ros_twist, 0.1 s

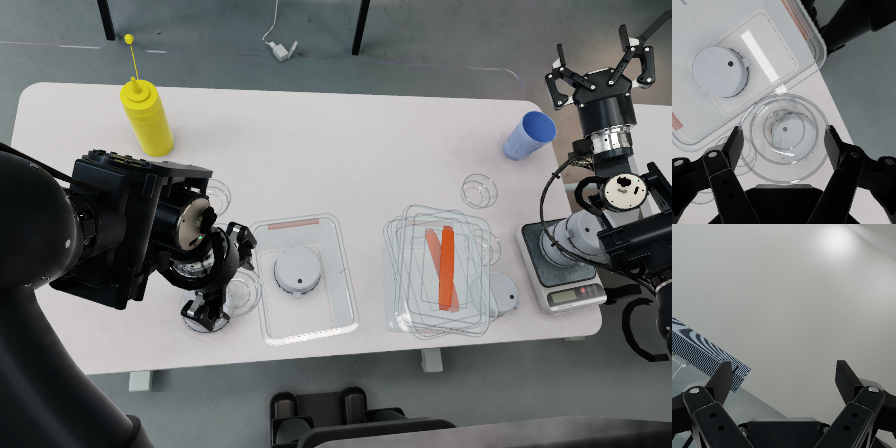R 644 -342 361, 96 13 24, -3 -82 57, 87. L 281 225 168, -12 -24 -96, -90 45 0, 79. Camera 138 200 851, 34 -18 -92, -7 -98 17

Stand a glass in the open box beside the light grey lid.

right_twist: {linear: {x: 0.000, y: 0.000, z: 0.000}, angular: {x: 0.00, y: 0.00, z: 0.00}}
right_gripper: {position: 0.087}
left_twist: {linear: {x: -0.008, y: -0.099, z: 0.004}, angular: {x: 0.04, y: 0.01, z: -0.22}}
left_gripper: {position: 0.072}
